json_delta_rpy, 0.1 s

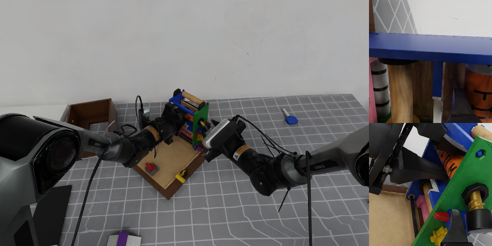R 398 -21 128, 82 51 -25, 57 -76 32, 42. L 455 51 132, 74 -65 -19, 14 -12 98, 28. Camera 11 38 597, 66 2 -75, 0 -100 -3

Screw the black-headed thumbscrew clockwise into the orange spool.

{"left": {"grip": 0.00}}
